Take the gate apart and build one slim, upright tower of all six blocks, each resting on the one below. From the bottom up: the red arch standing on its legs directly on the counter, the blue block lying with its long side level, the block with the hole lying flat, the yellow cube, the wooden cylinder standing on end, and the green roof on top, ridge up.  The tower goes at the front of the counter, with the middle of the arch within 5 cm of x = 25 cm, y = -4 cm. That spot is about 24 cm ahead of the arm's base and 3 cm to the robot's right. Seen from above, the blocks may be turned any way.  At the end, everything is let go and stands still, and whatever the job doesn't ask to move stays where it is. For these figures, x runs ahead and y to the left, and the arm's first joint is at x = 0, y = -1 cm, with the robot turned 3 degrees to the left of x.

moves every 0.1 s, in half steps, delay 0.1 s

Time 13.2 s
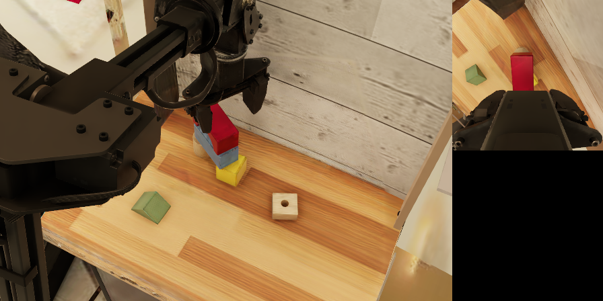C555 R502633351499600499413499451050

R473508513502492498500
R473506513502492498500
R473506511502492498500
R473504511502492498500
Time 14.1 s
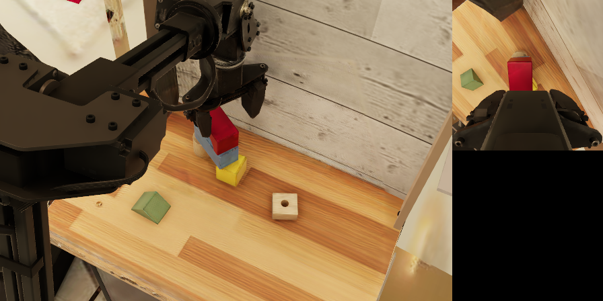C555 R501636352500600500413500450050

R480494506500494498500
R491494504
R496498501
hold
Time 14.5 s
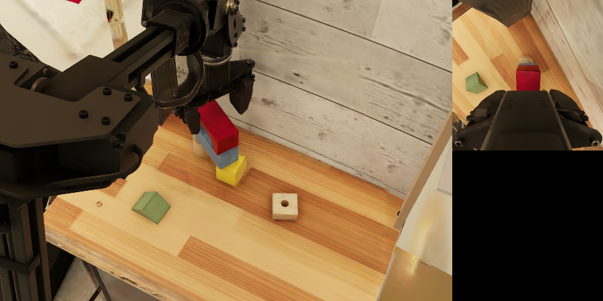C555 R498636353500600500415500448050

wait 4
R502510500
R500518502
R502514502
R500516500
R500518498
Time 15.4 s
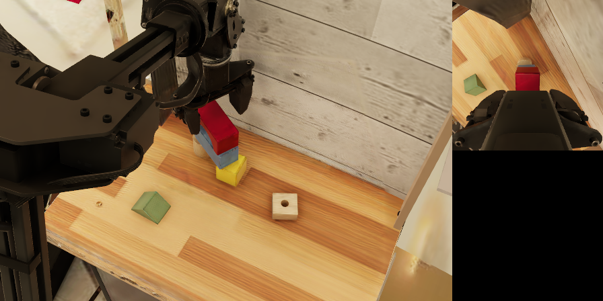C555 R498637354500600500415500448050

R500520498
R500520500
R500520500
R500518498
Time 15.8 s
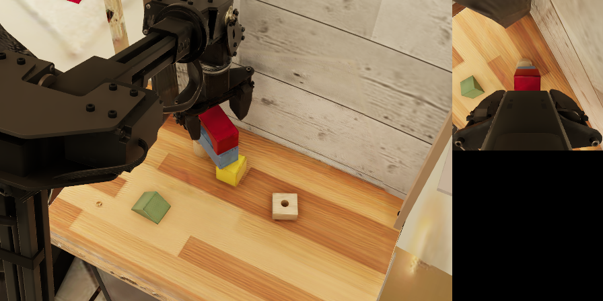C555 R498640354500600500415500448050

R500512500
R500506500
hold
hold
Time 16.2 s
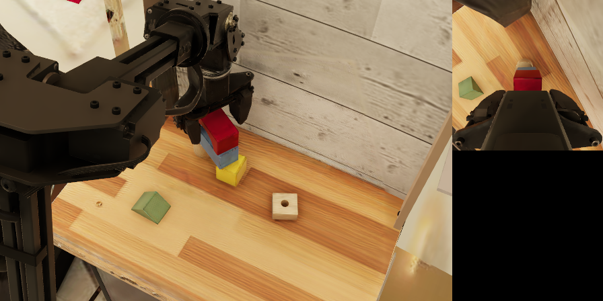C555 R498641354500600500415500448050

hold
R500502500502500502467
R500502500502500502467
R502502498500500500480
R500500498500500500490
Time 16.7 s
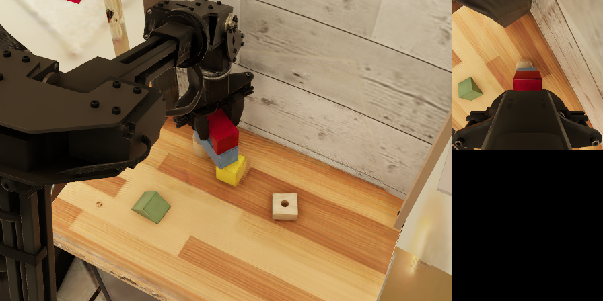C555 R498642354500600500415500448029

R502500498500500500490
R502502498500500500490
R504478491
R503458482
R511462455
R518466438
R525474432
